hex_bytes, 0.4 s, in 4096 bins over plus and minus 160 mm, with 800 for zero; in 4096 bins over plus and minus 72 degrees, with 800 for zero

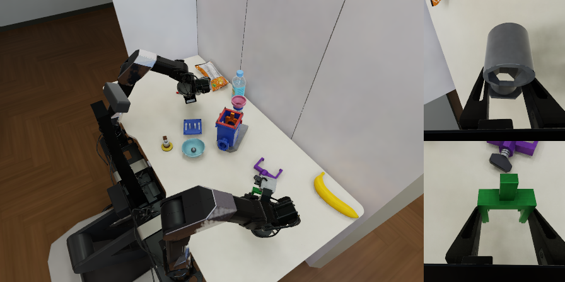R 157 759 382, 15 64 75, 95 11 -28, 56. L -100 747 911, 4 72 70, 22 68 -70, 36. Camera 831, 0 77 64, 100 0 0

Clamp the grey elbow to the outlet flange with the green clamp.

77476E74980199476ED677BB864810873858653FFF
